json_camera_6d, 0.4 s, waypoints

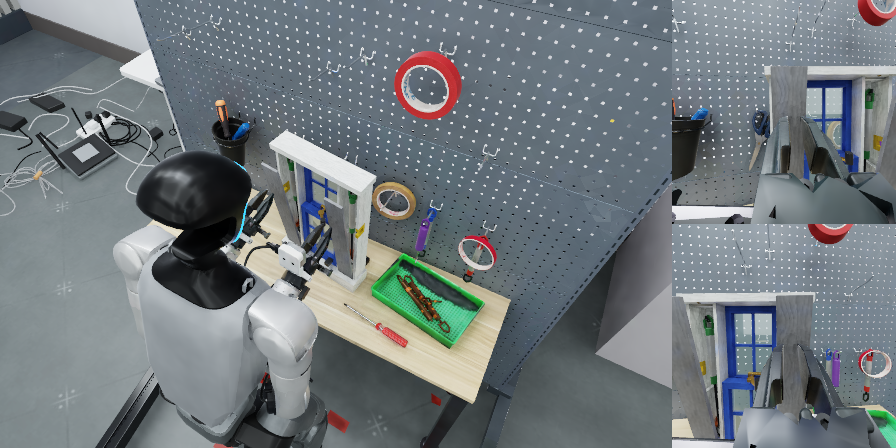R -24 12 927, 51 -84 17, 83 43 -36, 14. L -153 -63 993, 57 -81 9, 77 50 -39, 14. Camera 1014, 0 -64 -77
{"right": {"position": [-0.024, 0.012, 0.927], "rotation": [-0.229, -0.327, -0.917, 0.828, 0.430, -0.360], "gripper": 0.014}, "left": {"position": [-0.153, -0.063, 0.993], "rotation": [-0.274, -0.299, -0.914, 0.771, 0.500, -0.394], "gripper": 0.014}}

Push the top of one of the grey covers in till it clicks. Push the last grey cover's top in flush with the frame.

{"right": {"position": [-0.026, 0.005, 0.914], "rotation": [-0.218, -0.333, -0.917, 0.834, 0.425, -0.352], "gripper": 0.014}, "left": {"position": [-0.155, -0.070, 0.977], "rotation": [-0.272, -0.318, -0.908, 0.766, 0.500, -0.405], "gripper": 0.013}}
